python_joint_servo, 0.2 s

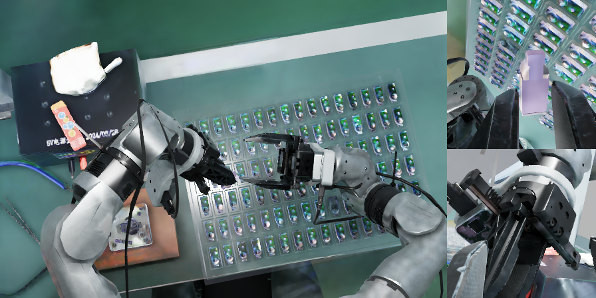R joints -49 -54 90 14 90 -75 54, 259 -58 183, 16 91 39, 95 -25 19, 48. L joints -116 34 -109 23 79 -55 57, 246 -26 135, -37 -54 -75, 78 26 -57, 13. Camera 142 -1 1101, 15 -3 -99, -17 -99 0
right.servo_j([-0.860, -0.946, 1.565, 0.239, 1.567, -1.306, 0.934])
right.gripper.move(0.048)
left.servo_j([-2.032, 0.592, -1.896, 0.400, 1.381, -0.960, 0.994])
left.gripper.move(0.013)

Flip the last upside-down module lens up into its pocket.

right.servo_j([-0.882, -0.901, 1.562, 0.236, 1.543, -1.304, 0.892])
left.servo_j([-1.977, 0.747, -1.870, 0.498, 1.197, -1.053, 1.099])
left.gripper.move(0.000)
